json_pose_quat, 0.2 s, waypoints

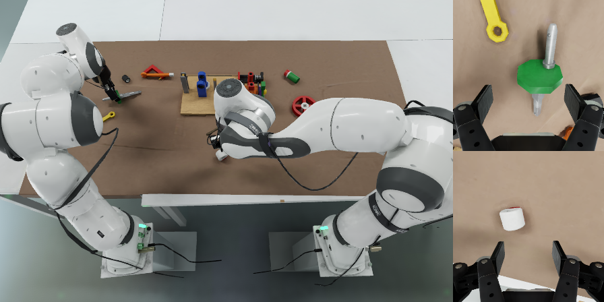R 274 9 106, -2 2 -100, 28 -96 -2, 62. L 547 500 74, 1 -7 -100, 89 45 -2, 83. Camera -179 1 1049, 42 2 -91, 0 -100 -2
{"right": {"position": [0.274, 0.009, 0.106], "rotation": [0.010, -0.989, -0.144, 0.011], "gripper": 0.062}, "left": {"position": [0.547, 0.500, 0.074], "rotation": [0.026, 0.524, 0.851, -0.028], "gripper": 0.083}}

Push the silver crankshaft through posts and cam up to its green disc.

{"right": {"position": [0.279, 0.033, 0.097], "rotation": [0.001, -0.978, -0.210, 0.000]}, "left": {"position": [0.562, 0.503, 0.072], "rotation": [0.021, 0.532, 0.847, -0.013], "gripper": 0.082}}
